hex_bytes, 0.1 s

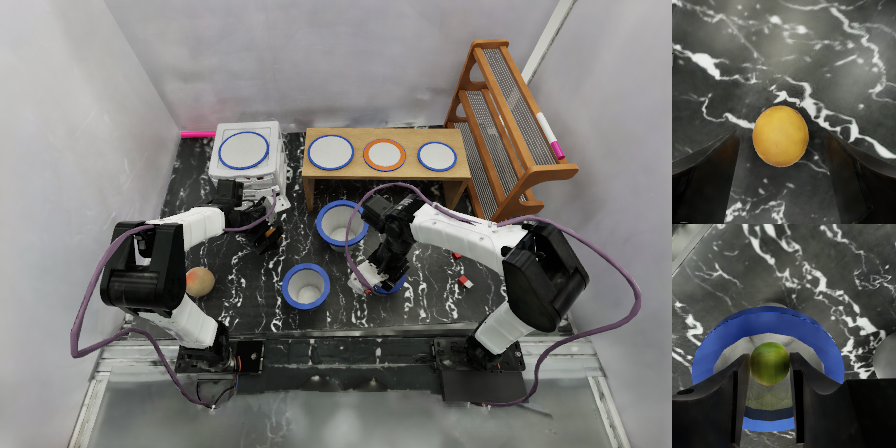R 100 768 298, -27 92 -30, -77 -2 64, 31. L -200 814 442, 56 77 31, 48 1 -88, 66. Camera 846, -2 86 51, 100 2 0

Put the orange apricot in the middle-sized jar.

800800800800800800B198037F97FD800800800572
